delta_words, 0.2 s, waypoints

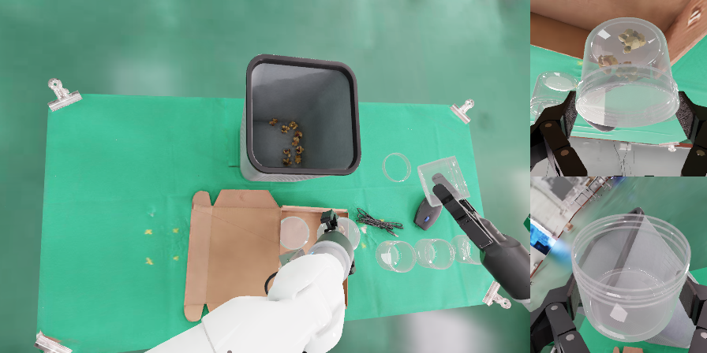R 434 524 99, -63 10 77, 59 71 38, 80. L 339 730 1, 51 84 18, -36 1 93, 83. Camera 850, 21 96 18, 98 -21 0

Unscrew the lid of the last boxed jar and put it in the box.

R right 20 down 19 near 15 cw 2 tipright 2 close 18 L up 29 away 4 tipaway 1 close 17
